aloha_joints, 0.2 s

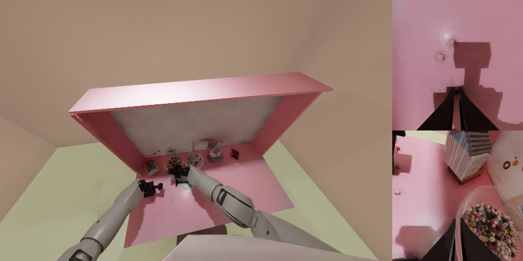R joints -28 9 60 25 15 18 20, 512 273 64, 22 79 -57, 94 -2 33, 7. L joints -5 39 -23 -71 -33 7 53, 369 397 15, 3 -17 -99, -98 -18 0, 8. Torso joints -30. Base. Camera 159 59 1003, 66 0 -75, 0 -100 0
[-0.094, 0.677, -0.401, -1.238, -0.568, 0.129, 0.919, 0.09, -0.494, 0.157, 1.042, 0.441, 0.265, 0.315, 0.352, 0.08, -0.030, 0.000, 0.000, 0.000]

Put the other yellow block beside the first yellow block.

[-0.094, 0.676, -0.401, -1.233, -0.568, 0.124, 0.918, 0.26, -0.495, 0.159, 1.042, 0.437, 0.265, 0.319, 0.352, 0.02, -0.030, 0.000, 0.000, 0.000]
